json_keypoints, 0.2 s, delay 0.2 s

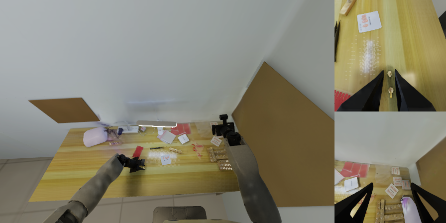R 609 -288 276, 82 -8 -57, 2 -99 16, 89. L 413 275 25, -3 -60 -80, -100 6 0, 26. Base. Camera 161 61 978, 64 2 -77, -1 -100 -4
{"right": {"points": [511.6, -278.8, 344.5, 608.3, -234.0, 266.9, 610.6, -341.8, 284.3]}, "left": {"points": [416.7, 347.2, 120.8, 389.8, 276.3, 25.0, 435.3, 273.6, 25.0]}, "base": [0.0, 0.0, 0.000]}

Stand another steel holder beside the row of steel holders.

{"right": {"points": [511.6, -278.8, 344.6, 608.4, -234.0, 267.0, 610.6, -341.7, 284.4]}, "left": {"points": [417.2, 343.6, 122.6, 389.5, 272.7, 27.0, 436.1, 269.8, 27.0]}, "base": [-0.1, -0.1, 0.000]}
